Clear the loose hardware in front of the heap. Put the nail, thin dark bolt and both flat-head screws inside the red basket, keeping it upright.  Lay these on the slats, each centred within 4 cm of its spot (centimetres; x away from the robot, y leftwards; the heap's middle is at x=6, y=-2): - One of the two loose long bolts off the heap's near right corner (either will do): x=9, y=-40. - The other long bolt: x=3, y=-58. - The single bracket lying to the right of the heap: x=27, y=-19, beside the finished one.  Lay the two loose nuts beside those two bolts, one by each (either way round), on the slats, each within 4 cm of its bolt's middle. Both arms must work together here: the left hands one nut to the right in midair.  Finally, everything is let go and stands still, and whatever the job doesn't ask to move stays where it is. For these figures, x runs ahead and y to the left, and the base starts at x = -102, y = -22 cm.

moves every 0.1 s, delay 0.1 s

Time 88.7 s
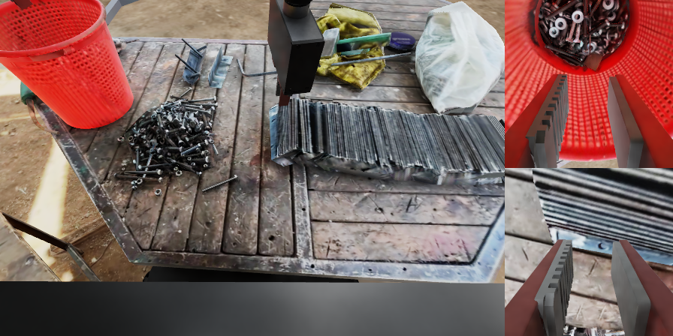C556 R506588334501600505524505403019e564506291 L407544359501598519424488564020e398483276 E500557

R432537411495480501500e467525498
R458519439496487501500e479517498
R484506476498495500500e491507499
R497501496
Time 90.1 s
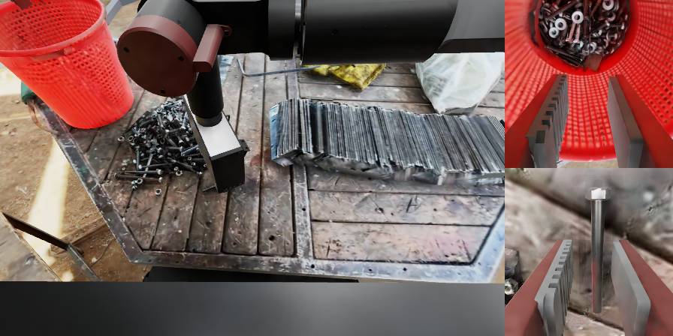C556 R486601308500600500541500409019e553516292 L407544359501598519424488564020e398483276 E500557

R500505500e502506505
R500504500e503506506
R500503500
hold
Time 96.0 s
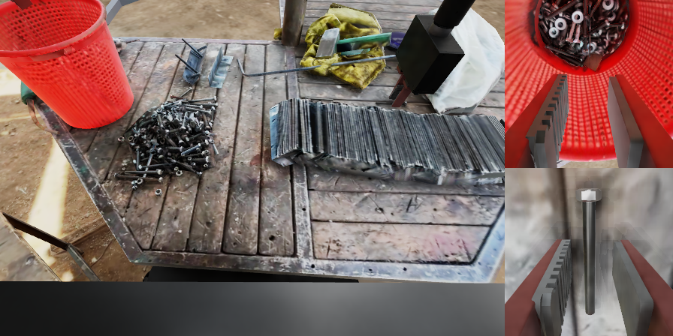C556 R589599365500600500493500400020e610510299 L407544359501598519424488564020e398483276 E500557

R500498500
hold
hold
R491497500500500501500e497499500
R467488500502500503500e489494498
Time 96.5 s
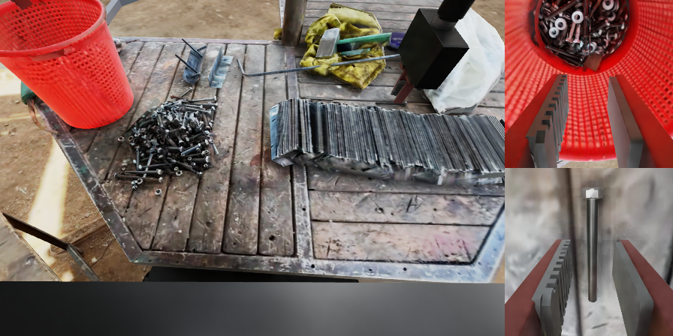C556 R587598365500600500493500400020e607508298 L407544359501598519424488564020e398483276 E500557

R437476497505500506500e481486494
R412466490507499508500e473480489
R395462478507498509500e466477486
R388461464506498509500e462476482
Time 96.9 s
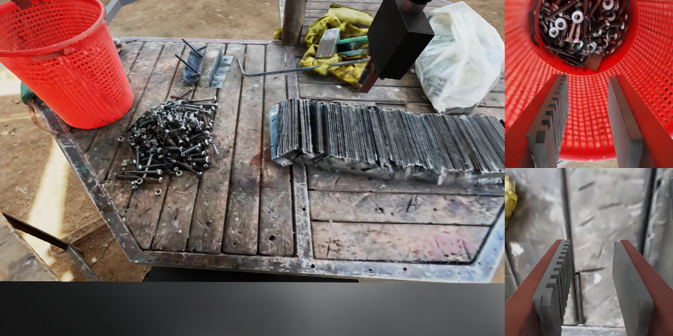C556 R558587362490599508492507401020e600503296 L407544359501598519424488564020e398483276 E500557

R389464449504497508500e460477478
R399471439502497507500e462480476
R413480434501497506500e465483475
R432487438501498504500e471486477
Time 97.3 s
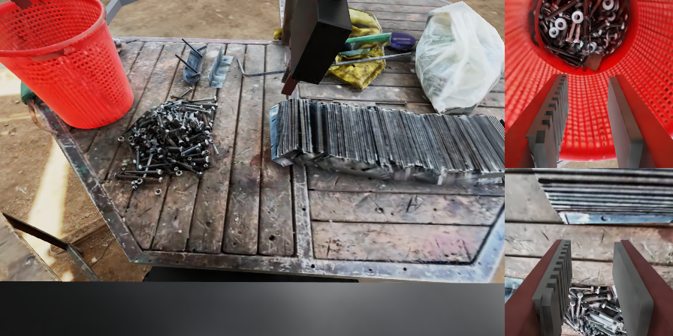C556 R507572336476596512494511401020e583494286 L407544359501598519424488564020e398483276 E500557

R452495450500498502500e477491482
R473498470e486495489
R491500488e495498496
R499500498
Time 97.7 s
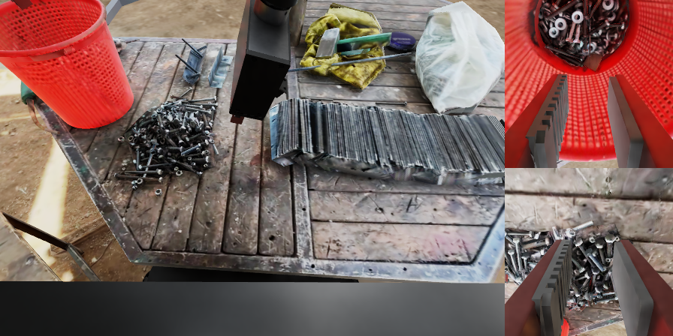C556 R494570322474596512496511401020e575491280 L407544359501598519424488564020e398483276 E500557

hold
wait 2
R489510498499500501500e493507506
R459533492498500503500e474524517
R428555479497499505500e455543525
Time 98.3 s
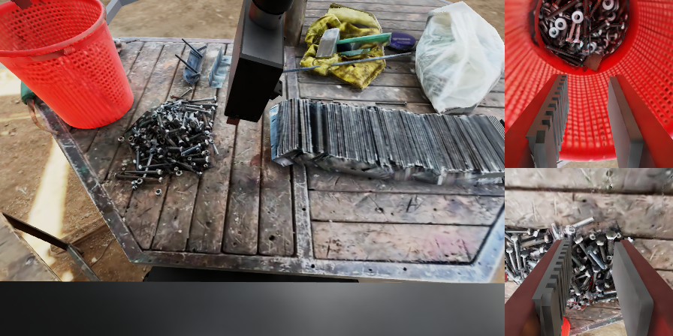C556 R486576322472595512494510401020e569496283 L407544359501598519424488564020e398483276 E500557

R413563460494497508500e448555523
R419553450493497510500e454552514
R446533457494498507500e469536505
R480513480497498502500e487515501
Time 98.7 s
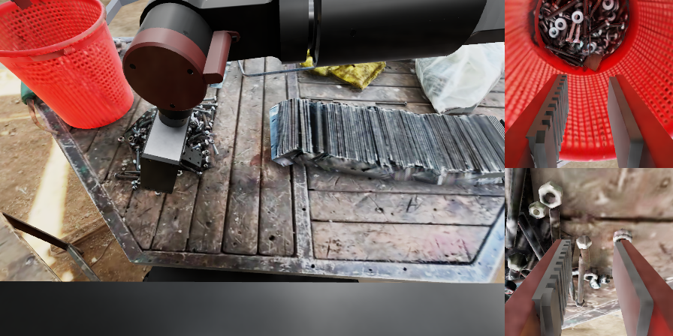C556 R454597303461592501498501400020e554512290 L407544359501598519424488564020e398483276 E500557

R496502497
hold
hold
hold
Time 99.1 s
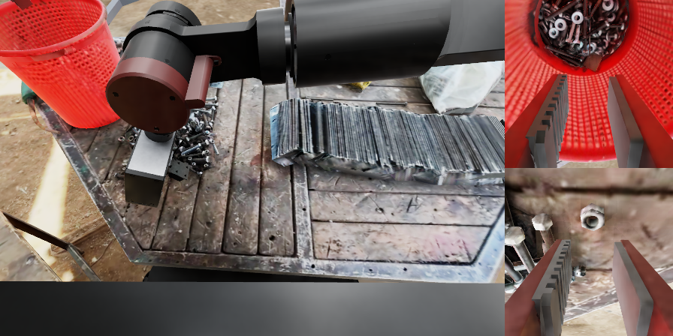C556 R453598303461592501498500400020e551515290 L407544359501598519424488564020e398483276 E500557

hold
R500504500
R501508500
R501507499
R500504500
R500503500
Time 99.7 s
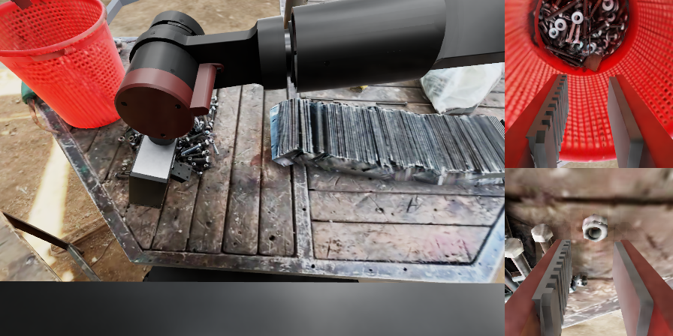C556 R454600303461592501498501400020e551516291 L407544359501598519424488564020e398483276 E500557

R500504500
R500505500
R500505500e502507505
R500504500e502507506
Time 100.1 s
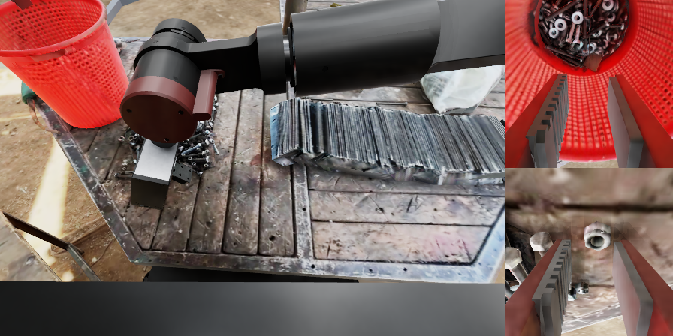C556 R453602303461592502498501400020e551517291 L407544359501598519424488564020e398483276 E500557

R500503500
hold
hold
hold
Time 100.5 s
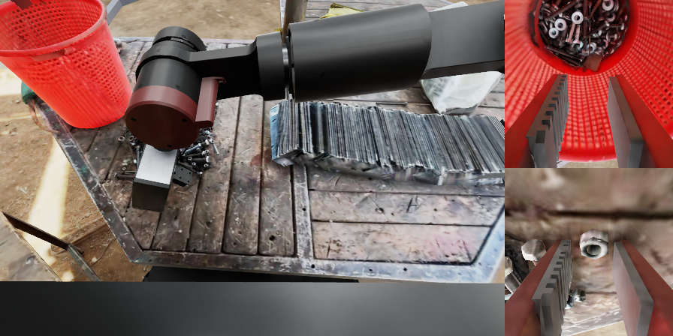C556 R453603303461592501498501400020e551519292 L407544359501598519424488564020e398483276 E500557

hold
R500500499500501500488
R500500500500500500488
R500500500500500500495
hold
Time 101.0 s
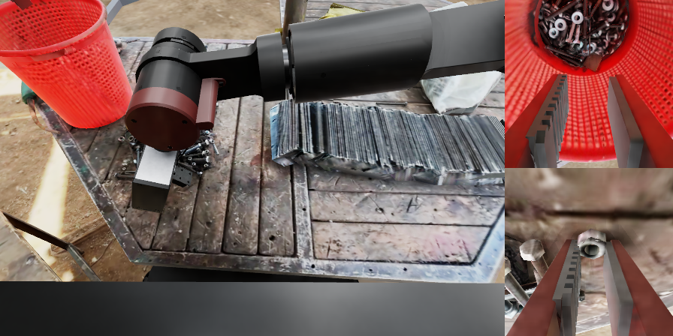C556 R453603303461592501498501400011e551518292 L407544359501598519424488564020e398483276 E500557

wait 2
R500498500
R500496500
R500491500
R500486500
R500491500
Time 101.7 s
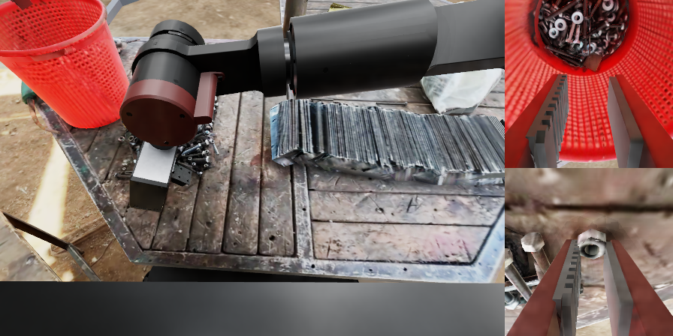C556 R453599302461592501497500400011e551518292 L407544359501598519424488564020e398483276 E500557

hold
hold
hold
R509496508501500499500e506494501
R532484526502503498500e522477500
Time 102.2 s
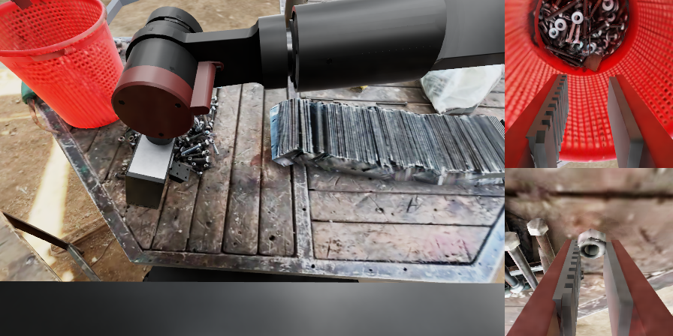C556 R455598303461592501497500400011e555513291 L407544359501598519424488564020e398483276 E500557

R557467542503507497500e541458495
R572452546504509497500e552449486
R575445539503510499500e557448478
R563450524501509502500e551459475
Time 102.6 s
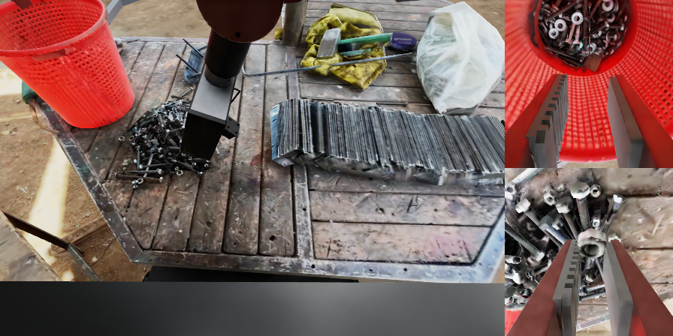C556 R483580321465593510486505401011e570499287 L407544359501598519424488564020e398483276 E500557

R539466513501506502500e534475481
R515485505e513490492
R502497500
hold
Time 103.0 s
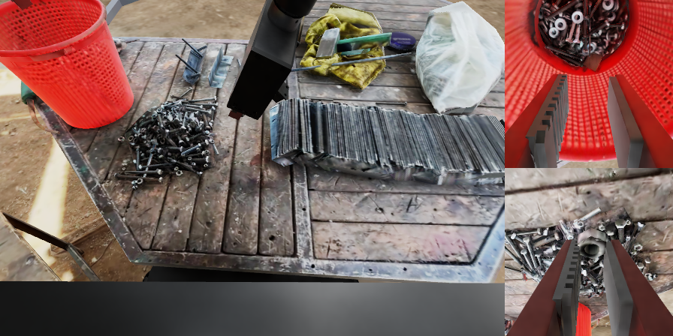C556 R493571324465593513480506402011e582490282 L407544359501598519424488564020e398483276 E500557

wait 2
R509500511500502501500e508502504
R533501540500506503500e525505511
R568507572500511505500e545510517
R602519589499516506500e560517519
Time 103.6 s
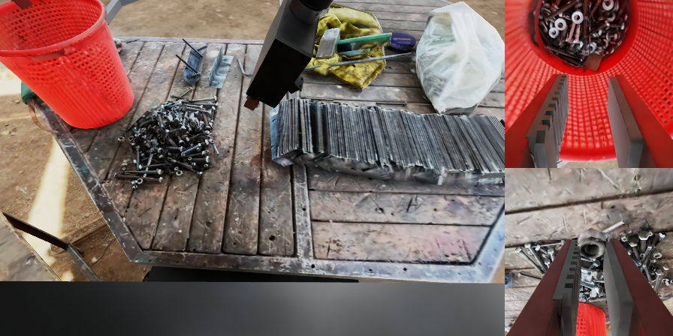C556 R508573340462591516473505404011e593493285 L407544359501598519424488564020e398483276 E500557

R630535587498520504500e569523517
R647551570497521501500e568528511
R645557545497519499500e562528504
R619553521497515498500e549524499
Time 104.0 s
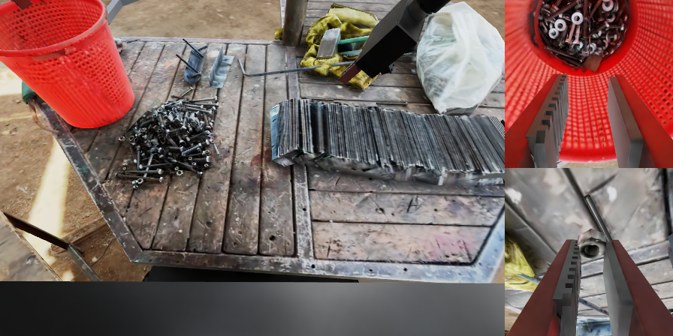C556 R569592371466591524446502416011e617502290 L407544359501598519424488564020e398483276 E500557

R575534506497509499500e529516498
R529514500498503500500e511507499
R504502500
hold
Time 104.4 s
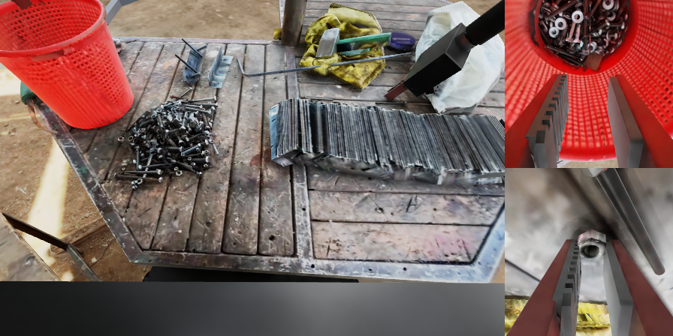C556 R587601372469592523440500420011e627507290 L407544359501598519424488564020e398483276 E500557

hold
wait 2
R499502502
R499503504
R499502503500500500507
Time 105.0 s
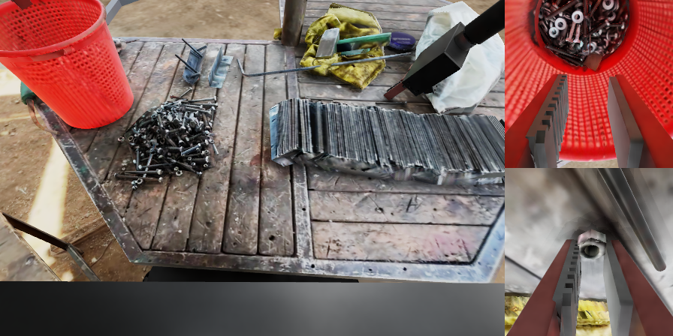C556 R587601372469592524440500420011e627507290 L407544359501598519424488564020e398483276 E500557

R500500501500500500507
hold
hold
hold
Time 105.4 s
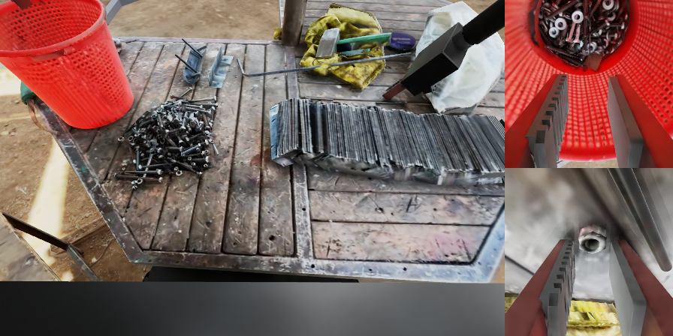C556 R587602373469592523440500420017e627507291 L407544359501598519424488564020e398483276 E500557

hold
R500498500
R500496500
R500491500
R500486500
R499491500
R500498500
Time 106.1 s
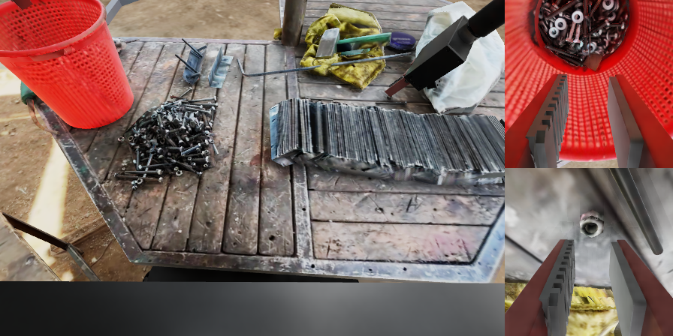C556 R587597373469592524440500420017e626506290 L407544359501598519424488564020e398483276 E500557

hold
hold
L504500496500498499500e501498496
L514500484499494497500e503492486
L526501470497488494500e506486475
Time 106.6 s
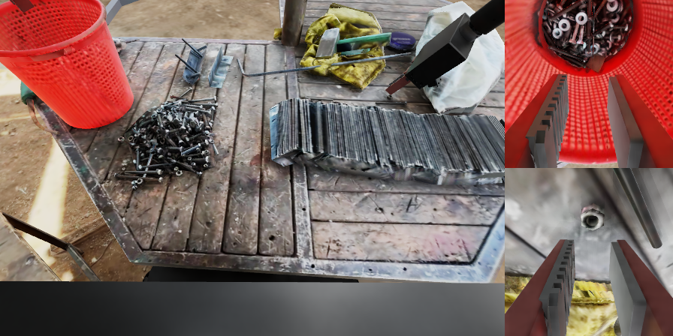C556 R587597373469592524440500420017e626506290 L409545355502598517421491560020e399482272 E500557

L531503461496485493500e508484468
L530505458496484493500e508485465
L525504463497486494500e506488469
L515504475498491497500e504493480
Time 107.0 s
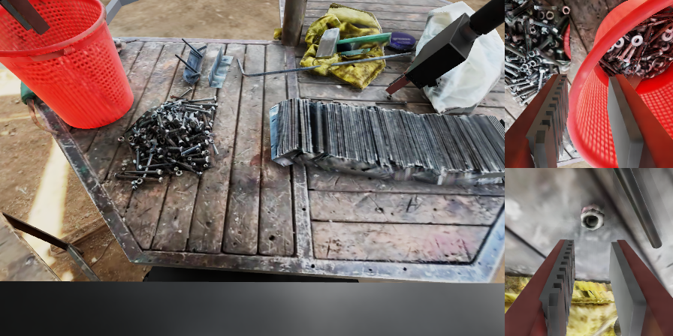C556 R587597373469592524440500420017e626506290 L421546341508599513409502542020e401477262 E500557

L505501491499497499500e502498492
hold
hold
hold
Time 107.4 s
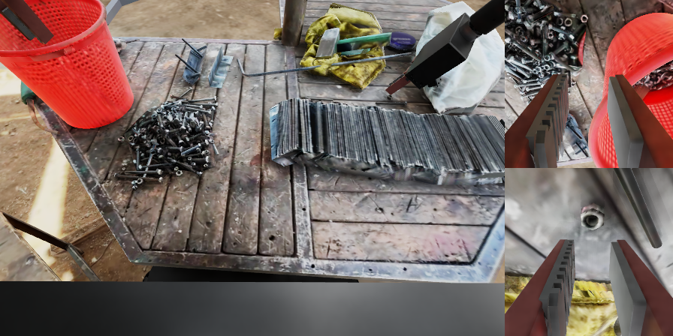C556 R587597373469592524440500420017e626506290 L423546337510599513407504537020e403475258 E500557

hold
L504504499500499500500e503500499
L513513496499496499500e508499498
L524524491498492498500e513499497
L532535485497488497500e519499495
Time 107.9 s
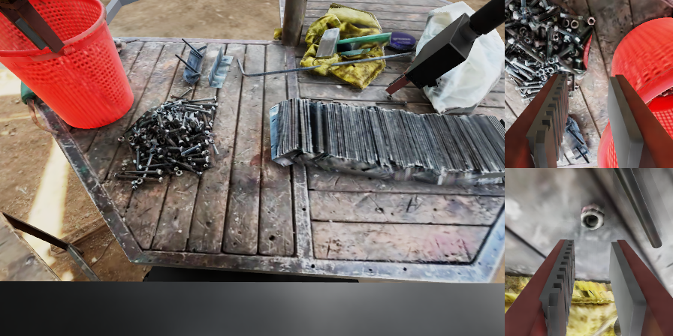C556 R587597373469592524440500420017e626506290 L429552334510599511405506531020e406475257 E500557

L535544479495485497500e524499494
L533550474495481497500e526500494
L528554468494478498500e527501493
L522555466494476499500e528503493
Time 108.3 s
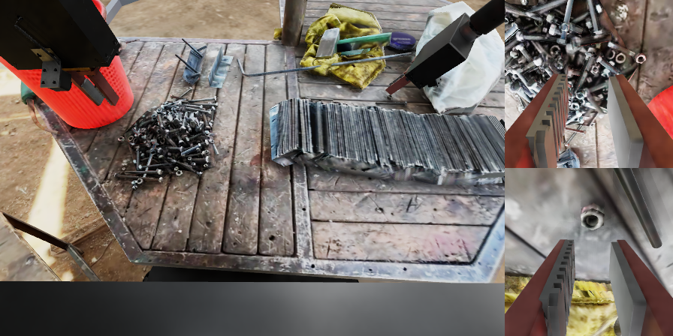C556 R587597373469592524440500420017e626506290 L443573323512599507401512501020e416475254 E500557

L512553464494476501500e527503494
L504547466495476502500e524504494
L499539471497479502500e520504494
L496528479499484502500e515503495
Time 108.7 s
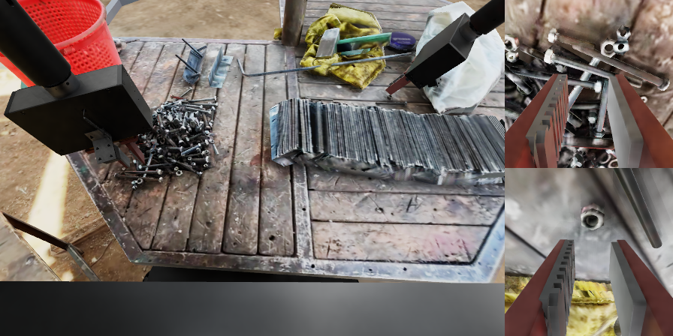C556 R587597373469592524440500420017e626506290 L446594309509600503407509466020e426476252 E500557

L496516487499490502500e509502497
L499506495499497501500e503501500
hold
hold
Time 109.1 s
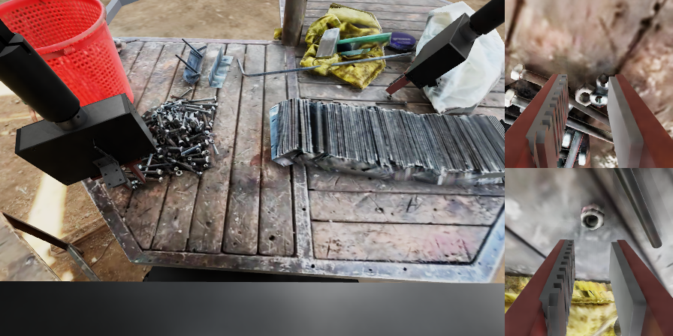C556 R587597373469592524440500420017e626506290 L446598306507600503410507458020e429476251 E500557

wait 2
L497501499
L495501499
L496501500
L497501500
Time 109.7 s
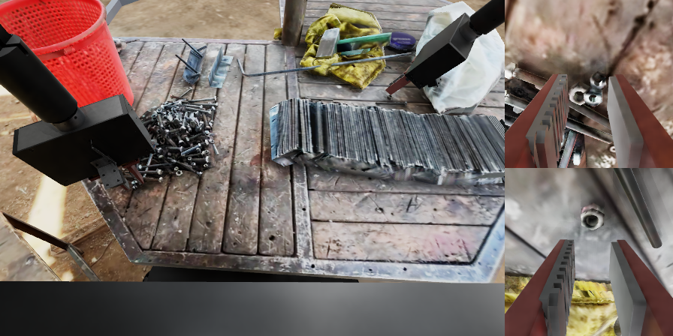C556 R587597373469592524440500420017e626506290 L444598306506600503410507458020e428476251 E500557

L498502500
L498503500
L498503500
L499503500
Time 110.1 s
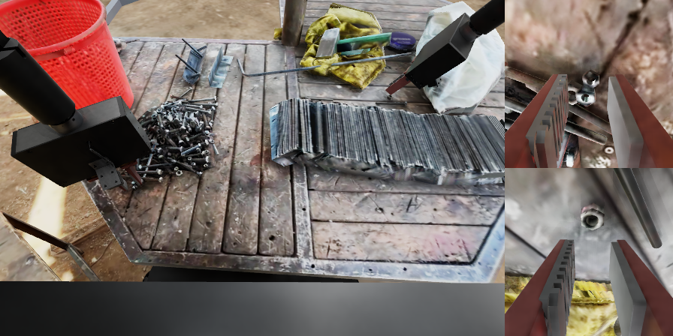C556 R587597373469592524440500420017e626506290 L443599306506600503410507457020e428476252 E500557

L499504500
L500504500
L500503500
L500503500
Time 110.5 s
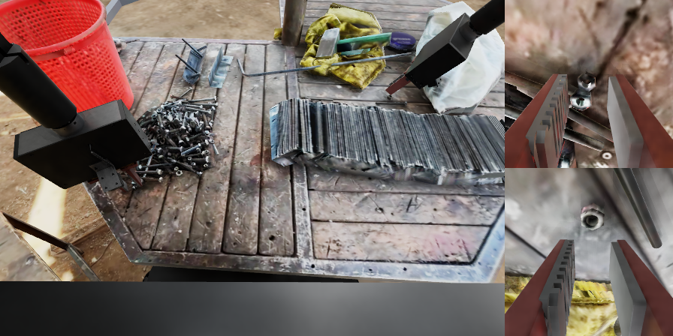C556 R587597373469592524440500420017e626506290 L443601306506600503410507458020e428477253 E500557

L500504500
L500503500
L500502500
hold
